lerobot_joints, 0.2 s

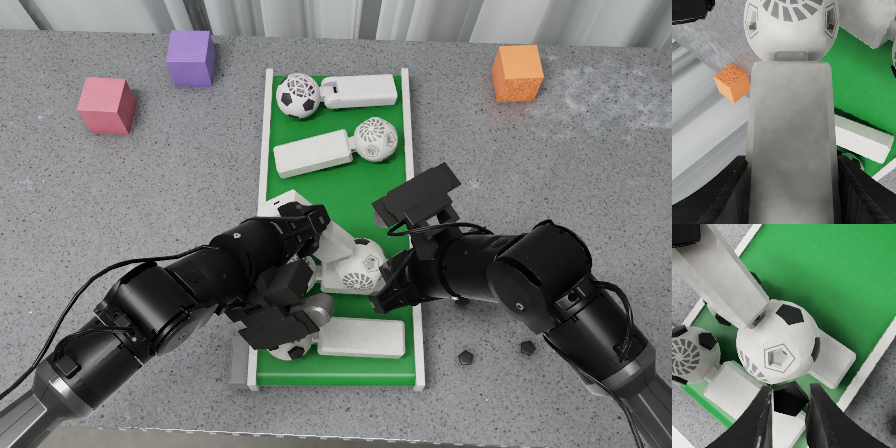R joints 37 83 -87 8 67 6, 259 -55 184, 31 42 -85, 60 -78 -16, 18. L joints -42 76 -67 5 36 115, 296 50 210, 63 -47 -62, -6 76 -64, 44. Camera -1 0 850, 42 2 -91, 3 -100 -1
{"right_j1.pos": 36.6, "right_j2.pos": 82.5, "right_j3.pos": -86.5, "right_j4.pos": 7.9, "right_j5.pos": 66.5, "right_j6.pos": 6.4, "right_grip.pos": 18, "left_j1.pos": -42.1, "left_j2.pos": 75.6, "left_j3.pos": -67.2, "left_j4.pos": 4.8, "left_j5.pos": 35.8, "left_j6.pos": 115.3, "left_grip.pos": 44}

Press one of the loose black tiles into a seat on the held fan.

{"right_j1.pos": 36.4, "right_j2.pos": 82.8, "right_j3.pos": -87.2, "right_j4.pos": 9.0, "right_j5.pos": 63.2, "right_j6.pos": 5.8, "right_grip.pos": 13, "left_j1.pos": -42.1, "left_j2.pos": 75.6, "left_j3.pos": -67.2, "left_j4.pos": 4.8, "left_j5.pos": 35.8, "left_j6.pos": 115.3, "left_grip.pos": 0}
